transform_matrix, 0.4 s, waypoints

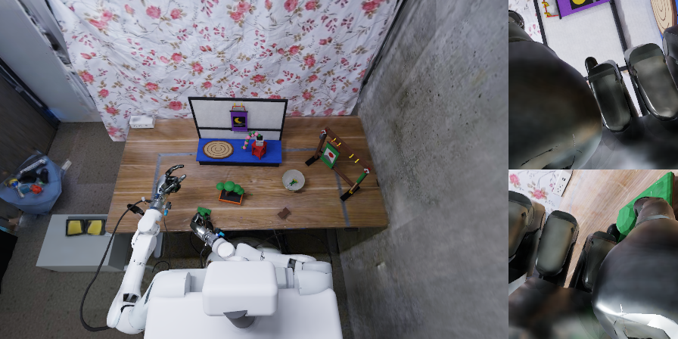R 399 222 21, 92 -6 -40, -9 -99 -8, 24, tips 2 -155 238, 2 -189 239, 9 -149 145, 31 -152 139, 49 -153 126. L 520 284 253, 42 -88 23, 84 27 -47, 72, tips -41 131 229, -42 217 227, -17 159 128, 3 162 122, 21 171 111. Camera -80 -21 1379, 48 -2 -88, -2 -100 1
right matrix: 0.390 -0.094 0.916 0.399 -0.109 -0.993 -0.056 0.222 0.914 -0.078 -0.397 0.021; gripper: 0.024; thumb: 0.002 -0.155 0.238; index: 0.002 -0.189 0.239; middle: 0.009 -0.149 0.145; ring: 0.031 -0.152 0.139; little: 0.049 -0.153 0.126
left matrix: -0.349 0.839 0.418 0.520 -0.391 0.275 -0.878 0.284 -0.851 -0.470 0.232 0.253; gripper: 0.072; thumb: -0.041 0.131 0.229; index: -0.042 0.217 0.227; middle: -0.017 0.159 0.128; ring: 0.003 0.162 0.122; little: 0.021 0.171 0.111

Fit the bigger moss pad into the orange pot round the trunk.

right matrix: 0.397 -0.090 0.914 0.411 -0.106 -0.993 -0.052 0.189 0.912 -0.076 -0.404 0.056; gripper: 0.009
left matrix: -0.349 0.837 0.420 0.520 -0.392 0.277 -0.878 0.284 -0.851 -0.471 0.231 0.252; gripper: 0.075; thumb: -0.041 0.132 0.229; index: -0.041 0.216 0.227
